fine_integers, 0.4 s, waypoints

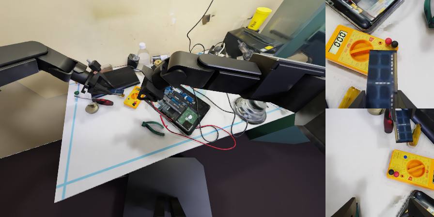R 463 105 170, 10 70 -70, 99 -15 -1, 49. L 524 265 110, -3 -70 -71, -100 4 0, 30. Base. Camera 220 26 470, 50 1 -86, 0 -100 -1
46288,10542,17039,-19070,-16289,-7847,4869,52424,26508,11019,17293,-17917,7010,3005,0,0,0

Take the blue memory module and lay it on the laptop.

46714,13408,16608,-19074,-16314,-7820,4970,49454,22462,13590,16341,-18342,6605,1903,0,0,6
